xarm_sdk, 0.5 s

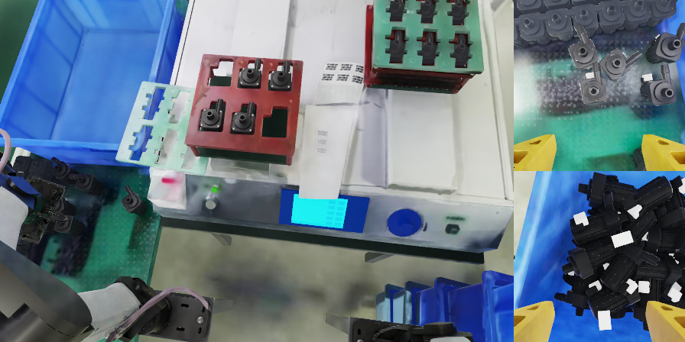R 63 -490 409, 10 -40 -91, -97 -23 0, 61. L 156 490 205, 8 42 -90, 99 -16 1, 56. Camera 54 6 880, 32 9 -94, 13 -99 -6
right.set_servo_cartesian([62.9, -489.5, 409.0, -179.9, -24.5, -76.6])
right.set_gripper_position(552)
left.set_servo_cartesian([156.5, 490.5, 204.6, 179.2, -25.5, 81.0])
left.set_gripper_position(508)

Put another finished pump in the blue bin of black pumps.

right.set_servo_cartesian([129.6, -445.9, 411.8, -179.5, -29.0, -64.3])
right.set_gripper_position(561)
left.set_servo_cartesian([150.3, 497.7, 150.2, 180.3, -25.1, 89.0])
